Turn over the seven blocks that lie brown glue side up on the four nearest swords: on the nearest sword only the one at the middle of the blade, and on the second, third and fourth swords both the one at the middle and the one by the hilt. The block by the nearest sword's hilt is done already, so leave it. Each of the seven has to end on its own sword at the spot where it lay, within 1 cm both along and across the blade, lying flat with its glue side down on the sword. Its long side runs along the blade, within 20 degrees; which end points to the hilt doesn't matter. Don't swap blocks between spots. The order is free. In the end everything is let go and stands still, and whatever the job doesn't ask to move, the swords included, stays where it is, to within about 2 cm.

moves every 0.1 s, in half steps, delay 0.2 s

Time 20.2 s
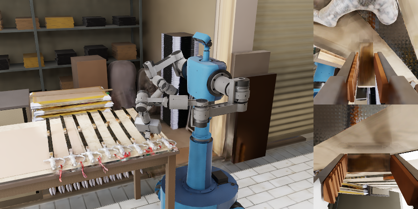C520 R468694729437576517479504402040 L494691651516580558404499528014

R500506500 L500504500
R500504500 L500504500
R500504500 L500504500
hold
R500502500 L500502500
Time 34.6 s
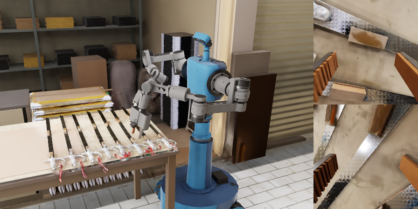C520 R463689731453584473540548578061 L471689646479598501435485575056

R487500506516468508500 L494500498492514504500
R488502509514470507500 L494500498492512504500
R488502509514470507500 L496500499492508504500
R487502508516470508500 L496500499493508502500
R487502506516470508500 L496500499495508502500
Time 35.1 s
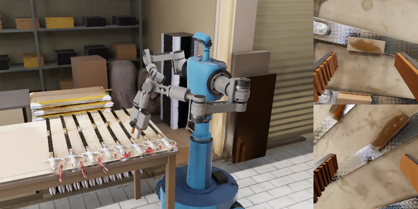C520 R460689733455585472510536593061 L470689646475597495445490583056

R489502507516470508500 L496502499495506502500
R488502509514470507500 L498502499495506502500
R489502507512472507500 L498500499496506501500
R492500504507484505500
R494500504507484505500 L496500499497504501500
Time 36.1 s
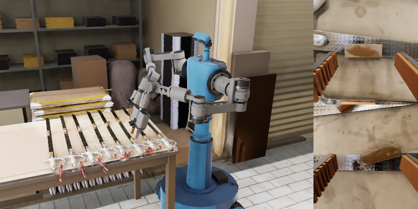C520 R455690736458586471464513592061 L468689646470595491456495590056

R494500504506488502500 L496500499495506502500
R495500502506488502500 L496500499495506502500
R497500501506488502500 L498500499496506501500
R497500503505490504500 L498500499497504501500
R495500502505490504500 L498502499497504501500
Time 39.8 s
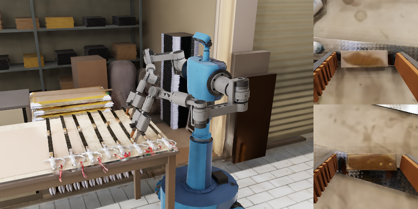C520 R452695737459586470442500581061 L467694645461590482457500590056

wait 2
R500500500502500501495 L500500500499500502495
R500500500502500501495 L500500500499500502495
R501500498500500500492 L500500500500500500492
R500500500500500500492 L500500500500500500492
R500500500500500500492 L499500502500500500492
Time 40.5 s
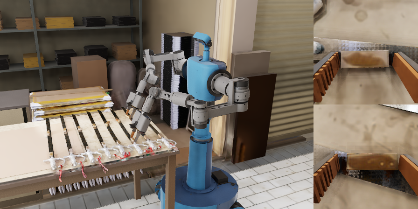C520 R452695737459586471442500581056 L467694645461590481457500590050

R500500500500500500492 L500500500500500500492
R500500500500500500492 L500500500500500500492
R500500500500500500495 L500500500500500500495
R500500500500500500495 L500500500500500500495
R502492501498506499506 L502492501498506499506
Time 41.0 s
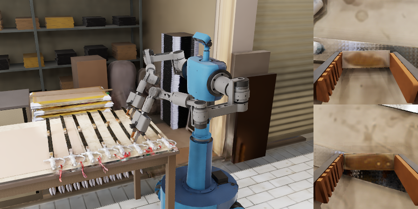C520 R452695737459586471442500581048 L467694645461590481456500590044

R502486501495512496500 L503484503494514498500
R502488501491520495500 L507486505490522498500
R504492501489528494500 L509490505488526498500
R503494503490530492500 L509492503484530496500
R503496503488532491500 L509492503484532498500
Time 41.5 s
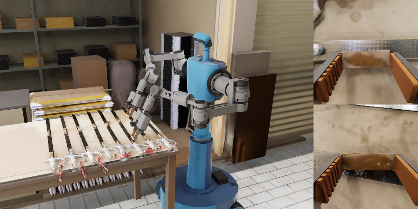C520 R452694738458587472453506588048 L468692646460590482469505595044

R506496502488532493500 L511494504484532498500
R506496502488532493500 L511494504484532496500
R504496501488532493500 L511494506482532496500
R504498501488532493500 L511494506482532498500
R504498501485532495500 L511492506482532498500
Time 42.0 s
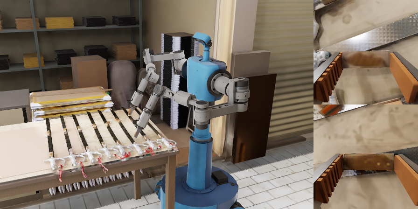C520 R453693739457587475483519597048 L470690647456588481499521598044

R503496503485532495500 L511494504482532496500
R505496504488532493500 L511494506482532496500
R503498503487532495500 L509494505482532498500
R504498501485532495500 L511494506482532498500
R506498502485532495500 L511494504482532496500
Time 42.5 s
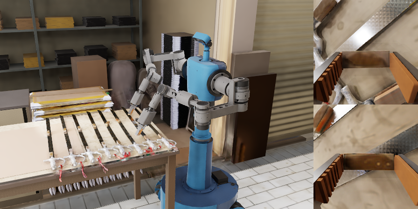C520 R454692739454586478515532593048 L473688649453586480530537588044

R506498502485532495500 L511494504481532495500
R504498501485532495500 L511494506480530497500
R504498501484532496500 L511496506482530498500
R504500501484532496500 L511498506481530495500
R506500502485530495500 L511500504481530495500
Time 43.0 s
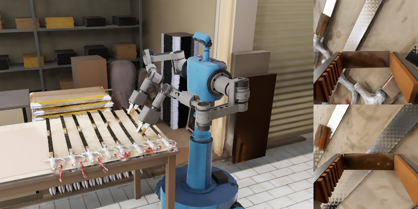C520 R455691740452585480545544578048 L476687651449584479555550567044

R506500502484530496500 L511498506480532497500
R504500501484532496500 L509498505480530497500
R504500501482532496500 L511498506480530497500
R506498502482530496500 L511498506478530496500
R505498504484530496500 L511500504479530494500
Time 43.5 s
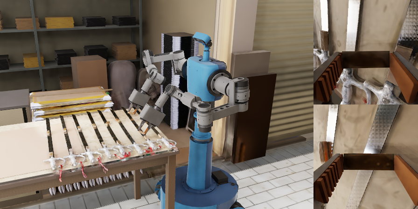C520 R456691740449584482567552553048 L479686652446581478573558537044

R503500503484532498500 L511500506479530494500
R504500501482532498500 L511500506480528497500
R506500502482530496500 L511500506478528496500
R504500501482530496500 L511500506478530496500
R504500501482530498500 L511500506478530496500
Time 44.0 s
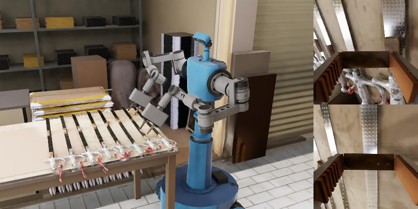C520 R457690741447583484581556520048 L482686654443579477581559502044

R506500502482530498500 L511502506479528494500
R505500504482530498500 L511506506479528494500
R503500503482530498500 L511506506476528496500
R504502501480530497500 L511508506476528496500
R504502501479530499500 L511510506476528496500
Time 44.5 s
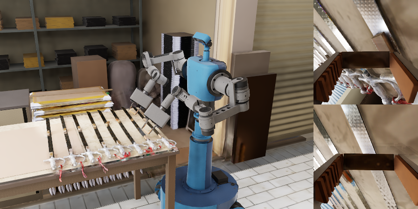C520 R458690742444582486583553482048 L485687655440576476578551464044

R503502503481530499500 L511510506476528496500
R506502502482530498500 L512510507478528496500
R506502502480530497500 L512510507478528496500
R504502501479528499500 L511510506476526496500
R502502501489516500500 L505506504486514497500
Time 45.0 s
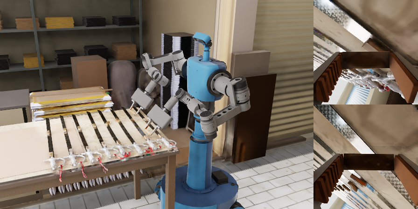C520 R459691742442580487575546452048 L487689657437574477567538436044

R504502501490516498500 L506506502488514498500
R504502501484524498500 L509508503482520496500
R502502501487516500500 L507506505487514495500
R504502501487518500500 L505504504488512498500
R503504503482524498500 L507506505484516496500
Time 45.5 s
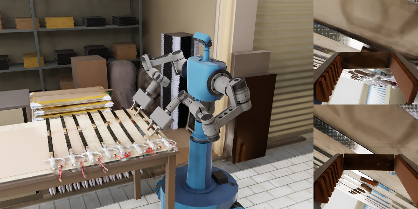C520 R460691743440579487563537432048 L490691658435572476556523420044

R502504501488514498500 L506506502490510498500
R501502503490516498500 L504504501492508499500
R504502501484524498500 L504504501490512498500
R504504501483522500500 L503504503490510498500
R502504501485520501500 L504504501491508497500
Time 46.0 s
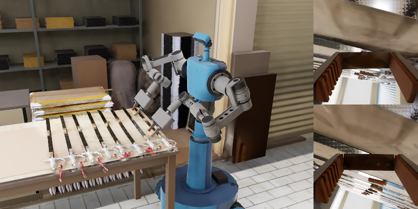C520 R461692743439578488550526417048 L491692658434571475547514413044

R504506501485520499500 L504504501492508497500
R504504501485518499500 L504502501494508500500
R502504501485518499500 L504502501492508499500
R502504501485518499500 L504504501492508497500
R504504501485516499500 L504504501494508498500
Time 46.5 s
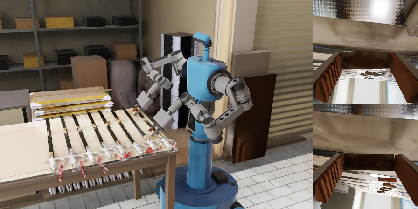C520 R461693743437577489533513406048 L491693659433570475540506408044

R503504503487516500500 L502502501494506500500
R501504503490512498500 L502502501494504500500
R499504502494510500500 L502504501496504499500
R500504500496506501500 L502506501
R503504499 L500506500
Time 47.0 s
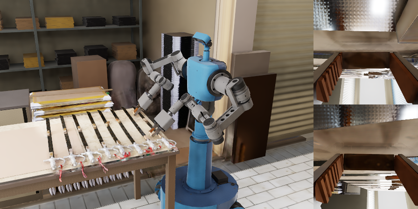C520 R462694744436576489519502402048 L492693659432569475534500406044

R502506501 L500504500
R500506500 L500504500
R500504500 L500504500
R500504500 L500504500
hold
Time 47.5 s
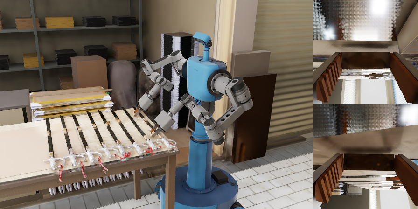C520 R463695743436576488518500402048 L492695660432569475534500406044

hold
hold
hold
R500500500500500500514 L500500500498500499514
R500500500500500500513 L500500500498500499512
hold
